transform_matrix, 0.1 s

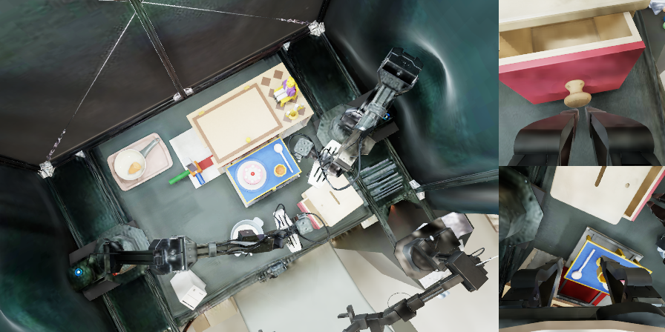R -67 -266 220, 16 10 -98, -50 87 1, 52. L -208 -151 54, -3 -67 -74, -100 7 -2, 5. Camera -109 9 1459, 12 -7 -99, -48 -88 0
right matrix: -0.852 -0.499 0.160 -0.067 -0.489 0.866 0.100 -0.266 -0.188 0.007 -0.982 0.220; gripper: 0.052
left matrix: -0.064 -0.997 -0.030 -0.208 -0.740 0.068 -0.669 -0.151 0.670 -0.021 -0.742 0.054; gripper: 0.005

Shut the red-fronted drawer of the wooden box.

right matrix: -0.852 -0.499 0.160 -0.067 -0.489 0.866 0.099 -0.266 -0.188 0.006 -0.982 0.220
left matrix: -0.039 -0.999 -0.033 -0.202 -0.729 0.050 -0.683 -0.173 0.684 -0.003 -0.730 0.064
